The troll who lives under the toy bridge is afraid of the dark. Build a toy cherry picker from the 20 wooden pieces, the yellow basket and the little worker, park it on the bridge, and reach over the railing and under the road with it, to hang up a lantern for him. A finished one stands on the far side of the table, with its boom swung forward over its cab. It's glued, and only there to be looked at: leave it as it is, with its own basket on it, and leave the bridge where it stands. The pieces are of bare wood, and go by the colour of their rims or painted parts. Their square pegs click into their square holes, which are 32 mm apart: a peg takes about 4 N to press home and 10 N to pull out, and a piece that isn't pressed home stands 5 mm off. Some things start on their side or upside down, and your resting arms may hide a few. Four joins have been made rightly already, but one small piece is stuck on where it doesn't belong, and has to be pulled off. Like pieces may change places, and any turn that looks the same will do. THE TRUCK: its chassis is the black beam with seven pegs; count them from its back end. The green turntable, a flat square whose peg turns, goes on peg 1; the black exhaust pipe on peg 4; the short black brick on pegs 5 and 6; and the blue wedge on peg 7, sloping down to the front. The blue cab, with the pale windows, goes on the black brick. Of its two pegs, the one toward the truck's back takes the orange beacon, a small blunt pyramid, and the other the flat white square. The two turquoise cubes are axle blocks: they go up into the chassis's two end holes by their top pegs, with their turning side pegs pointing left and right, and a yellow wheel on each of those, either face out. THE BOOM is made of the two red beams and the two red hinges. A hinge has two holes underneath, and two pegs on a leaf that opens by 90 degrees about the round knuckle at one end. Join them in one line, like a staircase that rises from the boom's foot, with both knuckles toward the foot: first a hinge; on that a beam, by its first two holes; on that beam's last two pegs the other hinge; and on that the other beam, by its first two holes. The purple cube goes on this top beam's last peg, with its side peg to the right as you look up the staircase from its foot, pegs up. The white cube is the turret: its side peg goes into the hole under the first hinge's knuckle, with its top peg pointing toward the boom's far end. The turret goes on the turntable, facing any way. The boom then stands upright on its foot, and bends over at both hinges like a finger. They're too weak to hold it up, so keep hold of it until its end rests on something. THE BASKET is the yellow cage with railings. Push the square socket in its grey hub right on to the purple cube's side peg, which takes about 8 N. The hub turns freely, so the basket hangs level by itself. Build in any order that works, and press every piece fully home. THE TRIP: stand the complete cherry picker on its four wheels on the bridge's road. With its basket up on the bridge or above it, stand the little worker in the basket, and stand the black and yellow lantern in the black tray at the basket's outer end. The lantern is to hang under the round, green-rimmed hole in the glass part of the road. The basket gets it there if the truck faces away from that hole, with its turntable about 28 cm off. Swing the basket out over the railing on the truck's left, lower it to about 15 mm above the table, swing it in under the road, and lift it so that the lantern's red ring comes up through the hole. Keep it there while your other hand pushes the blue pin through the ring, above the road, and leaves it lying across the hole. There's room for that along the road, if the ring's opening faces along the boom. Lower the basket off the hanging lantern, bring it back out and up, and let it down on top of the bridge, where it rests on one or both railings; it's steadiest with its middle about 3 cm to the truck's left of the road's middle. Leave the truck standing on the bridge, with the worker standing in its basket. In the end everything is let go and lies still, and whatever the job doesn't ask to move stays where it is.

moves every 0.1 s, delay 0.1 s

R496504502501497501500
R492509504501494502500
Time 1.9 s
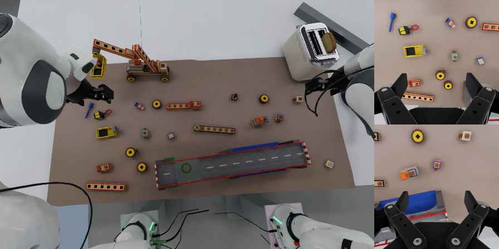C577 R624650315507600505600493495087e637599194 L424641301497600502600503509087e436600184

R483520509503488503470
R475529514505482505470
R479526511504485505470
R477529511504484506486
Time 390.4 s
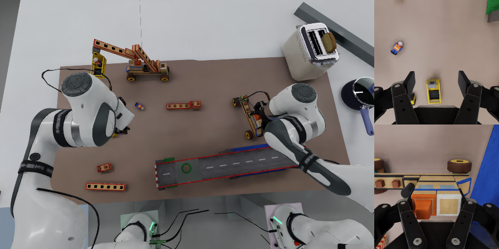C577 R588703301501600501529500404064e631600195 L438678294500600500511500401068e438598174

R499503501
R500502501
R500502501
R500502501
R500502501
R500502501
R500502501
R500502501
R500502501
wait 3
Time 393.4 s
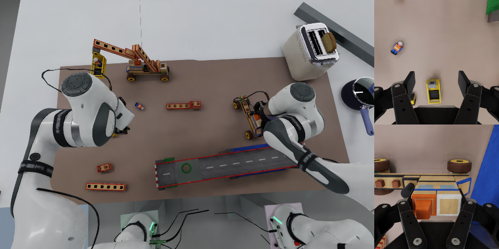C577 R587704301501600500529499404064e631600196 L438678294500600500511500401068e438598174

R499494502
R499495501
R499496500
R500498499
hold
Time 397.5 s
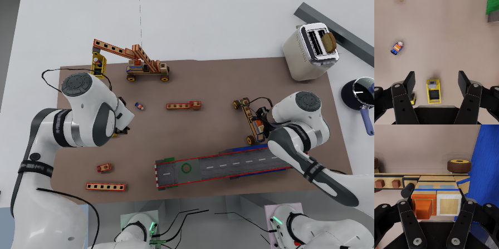C577 R589703294500600500529500404064e634598190 L438678294500600500511500401068e438598174

hold
R502501501
R502502501
R502503501
R502504501
R502504501
R502503501
R502503501
R502503501
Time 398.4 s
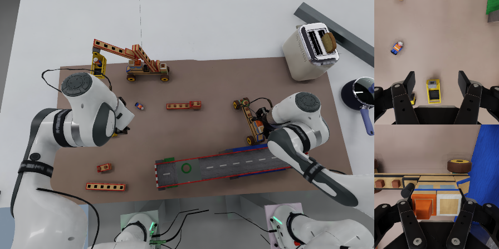C577 R589704294500600500528500404064e634598190 L438678294500600500511500401068e438598174

R501503501
R501503501
R501503501
R501503501
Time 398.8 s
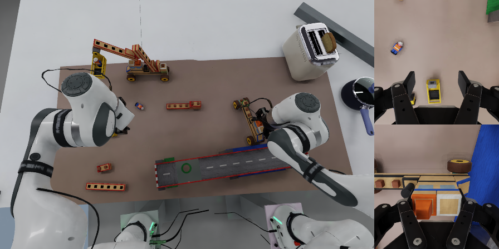C577 R589705294500600500528500404064e634598190 L438678294500600500511500401068e438598174

R502503500
R502503500
R502503500
R502503500
R502503500
R502503500
R502503500
R501503500
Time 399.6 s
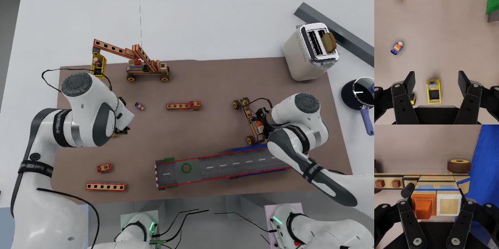C577 R589705294500600501529501404064e634598190 L438678294500600500511500401068e438598174

hold
hold
R499499503
R499499503
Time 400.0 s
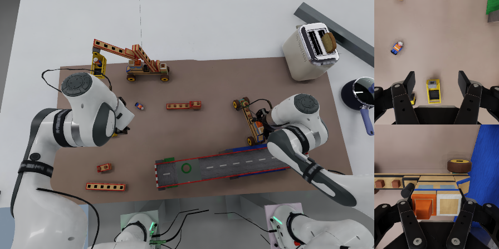C577 R590706294501600500529500404064e634598190 L438678294500600500511500401068e438598174

R499499503
R499499502
R499499502
R499499502
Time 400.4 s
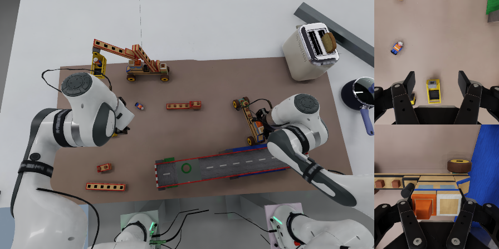C577 R590706294501600501529500404064e634598190 L438678294500600500511500401068e438598174

R499499502
R499499502
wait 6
R499498500
R499495500
R499492500
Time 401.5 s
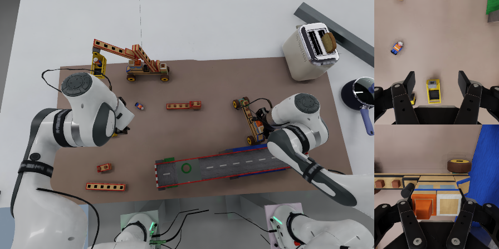C577 R590705294501600501529501404064e634598190 L438678294500600500511500401068e438598174

R499490499
R498491500
R496492502
R495495504
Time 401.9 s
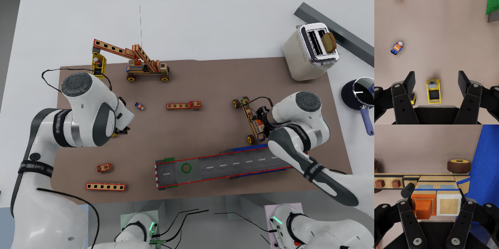C577 R589703295501600501529501404064e634598190 L438678294500600500511500401068e438598174

R495497506
R495500507
R495501505
R495501505
